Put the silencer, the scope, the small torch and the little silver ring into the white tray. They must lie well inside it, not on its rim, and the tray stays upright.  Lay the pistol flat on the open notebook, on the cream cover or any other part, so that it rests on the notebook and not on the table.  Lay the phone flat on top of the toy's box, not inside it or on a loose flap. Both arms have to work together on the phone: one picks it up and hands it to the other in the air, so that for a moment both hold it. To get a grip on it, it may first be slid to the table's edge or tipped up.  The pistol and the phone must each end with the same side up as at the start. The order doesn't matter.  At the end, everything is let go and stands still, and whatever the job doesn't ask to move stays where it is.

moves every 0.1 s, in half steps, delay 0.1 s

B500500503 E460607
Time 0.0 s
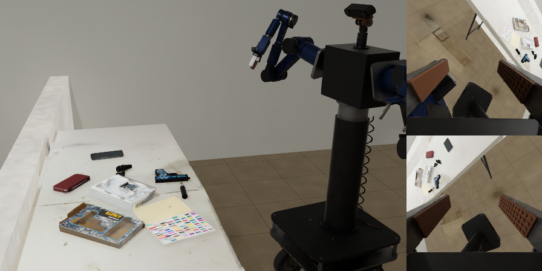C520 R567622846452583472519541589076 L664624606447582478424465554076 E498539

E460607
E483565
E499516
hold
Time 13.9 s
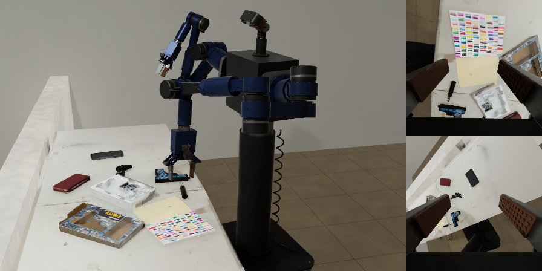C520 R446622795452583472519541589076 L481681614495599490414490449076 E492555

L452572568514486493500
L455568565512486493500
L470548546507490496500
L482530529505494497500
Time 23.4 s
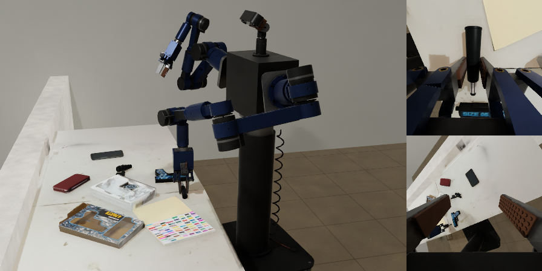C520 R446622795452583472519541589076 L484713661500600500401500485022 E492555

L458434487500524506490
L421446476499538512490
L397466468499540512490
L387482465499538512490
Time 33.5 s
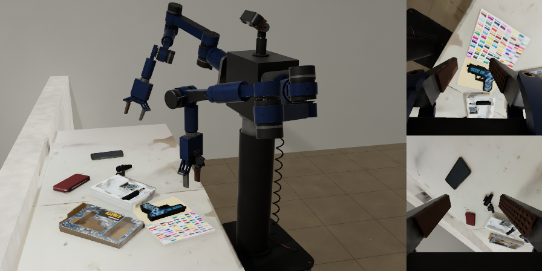C520 R417668744469594489586523455076 L494681611500600500438500422053 E492555

R480596415485530484500
R480596415484532484500
R481592421485528484500
R482586425487526486500
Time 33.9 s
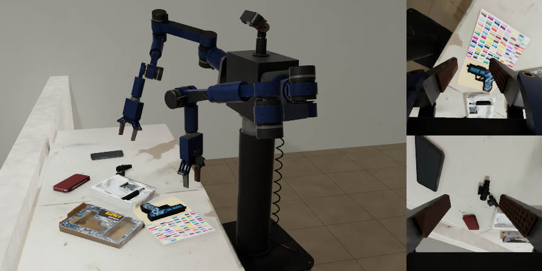C520 R412687726477596484575507434076 L494681611500600500438500421053 E492555

R490558448490518489500
R497536470495510495500
R497516487
R501506496
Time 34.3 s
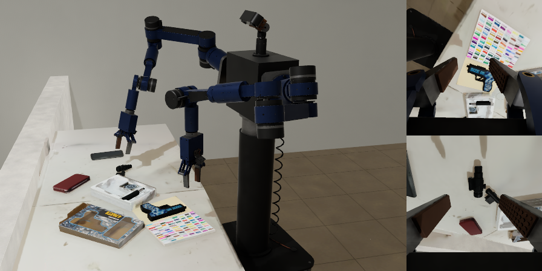C520 R410696717480596481568500427076 L494681611500600500438500421053 E492555

hold
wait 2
R502526499500498498492
R505552495500494498492
R507574498500496500494
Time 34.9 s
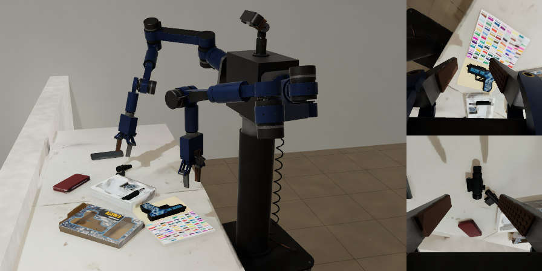C520 R410701717481596481569500428068 L494681611500600500438500421053 E492555

R506582500500498500500
R508564502
R504542501
R502520500500500500466
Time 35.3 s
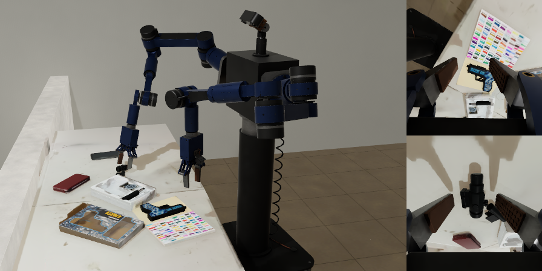C520 R411714717481596481570500429067 L494681611500600500438500421053 E492555

R502506500500500500466
R500500500500500500476
R500500500500500500489
R500500500500500500489
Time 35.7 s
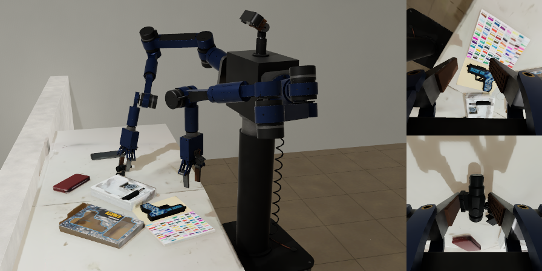C520 R411715717480596481570500429045 L494681611500600500438500421053 E492555

R500500500500500500489
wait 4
R500468500
R500434500500498500490
R494434457498494501490
R492448418497492503490
R495470389497490503490
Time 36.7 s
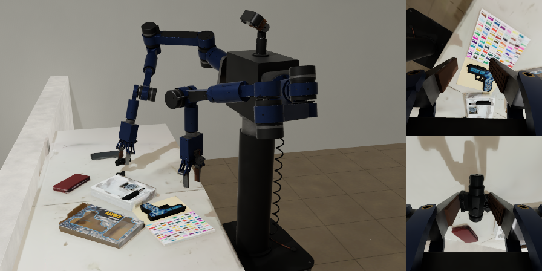C520 R410703710481596479572500431045 L494681611500600500438500422053 E492555

R496488375497490503490
R499494372498490501490
R501494372498490501490
R499494372495490503490
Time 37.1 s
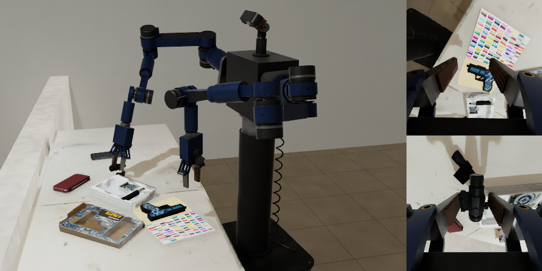C520 R409701684480595476577500436045 L494681611500600500438500422053 E492555

R501494372495490503490
R503522406498492501490
R503548437498492501490
R505550472
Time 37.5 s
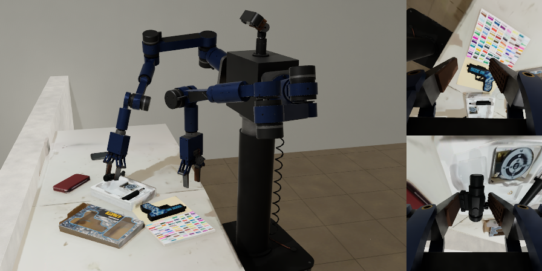C520 R408705663480594472581500441045 L494681611500600500438500421053 E492555

R506540493
R502520500
R500506500
hold
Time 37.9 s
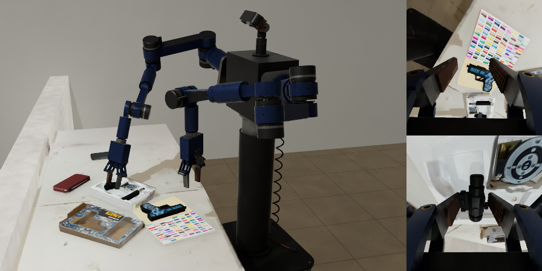C520 R409710662481594472581500442045 L494681611500600500438500421053 E492555

hold
hold
hold
R500500500500500500514
R502500500500500500509
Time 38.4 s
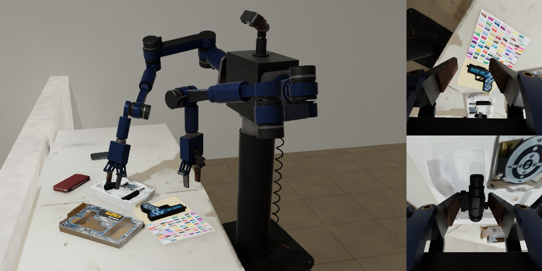C520 R408710662480594472581500442046 L494681611500600500438500421053 E492555

R500500500500500500507
hold
hold
hold
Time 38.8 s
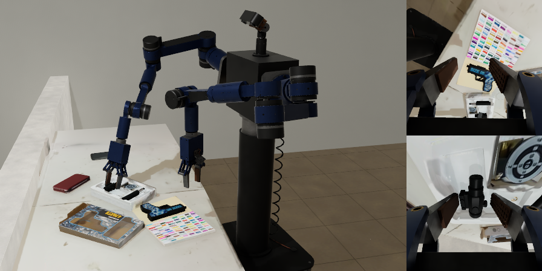C520 R408710662480594472581500442054 L494681611500600500438500421053 E492555

R500470500502496500500
R500438500504492499500
R498426531509470498500
R499428562514452495500
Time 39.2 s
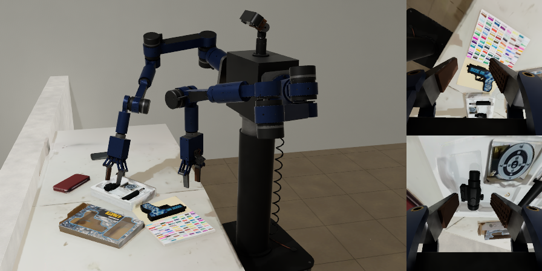C520 R410701664485595474588501453054 L494681611500600500438500421053 E492555

R496460598516452494509
R498490619514454495509
R500502622514458495507
R497502615514462495500
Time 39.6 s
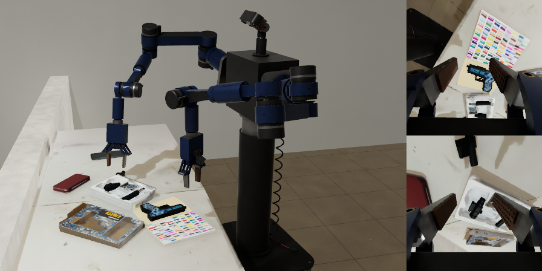C520 R410696687497598482599501488062 L494681611500600500438500421053 E492555

R499502578509474496500
R498500547504486499500
R499500518502494500500
R499500506
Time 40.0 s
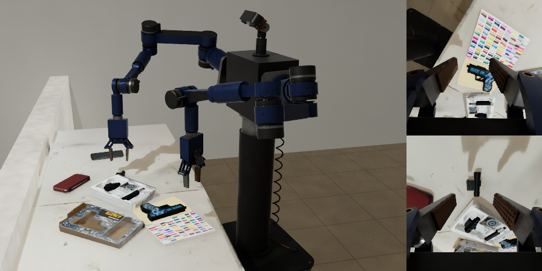C520 R410696699500599486600500501062 L494681611500600500438500421053 E492555

hold
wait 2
R500526500
R500554500500502500500
R503574503
